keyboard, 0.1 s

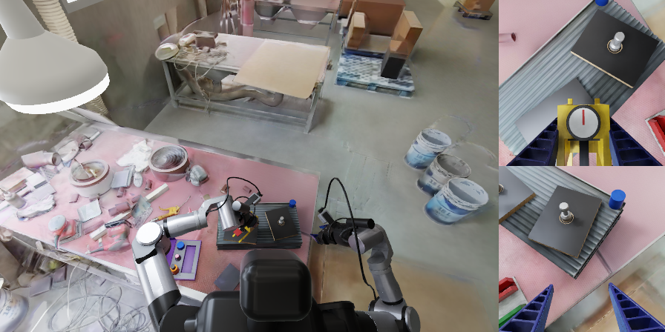R 328 984 476, -40 76 51, 79 0 61, 62. L 33 978 534, 39 83 41, 72 0 -69, 48. Camera 1234, 1 75 66, 100 -2 0

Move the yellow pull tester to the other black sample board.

L> a12 s2 e1 x15
